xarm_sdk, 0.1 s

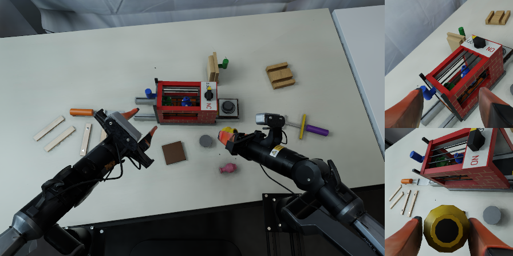R 200 -139 204, 61 56 -56, 8 -74 -67, 38. L 251 69 245, 68 -59 -44, -73 -61 -31, 50. Camera 6 -2 869, 32 -7 -94, -14 -99 2
right.set_servo_cartesian([200.2, -139.3, 203.6, -129.9, -29.8, -24.8])
right.set_gripper_position(321)
left.set_servo_cartesian([250.6, 68.5, 244.8, -145.0, -57.4, -80.8])
left.set_gripper_position(428)

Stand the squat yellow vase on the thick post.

right.set_servo_cartesian([226.8, -153.2, 192.4, -139.5, -35.3, -18.6])
right.set_gripper_position(224)
left.set_servo_cartesian([271.0, 76.3, 236.0, -149.6, -49.7, -77.3])
left.set_gripper_position(430)
